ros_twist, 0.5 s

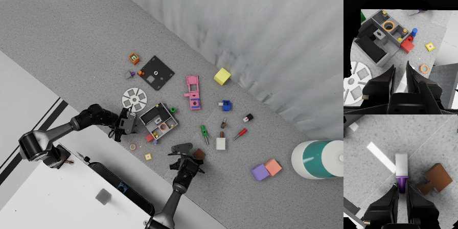R 343 -204 17, 12 14 -98, 74 -68 0, 13. L 313 66 76, 23 -52 -82, -91 -41 0, 22. Camera 274 -165 1503, 13 9 -99, 61 -79 1

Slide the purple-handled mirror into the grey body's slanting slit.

right_twist: {linear: {x: 0.003, y: 0.005, z: 0.044}, angular: {x: -0.13, y: -0.09, z: 0.00}}
right_gripper: {position: 0.000}
left_twist: {linear: {x: 0.000, y: 0.000, z: 0.000}, angular: {x: 0.00, y: 0.00, z: 0.00}}
left_gripper: {position: 0.022}
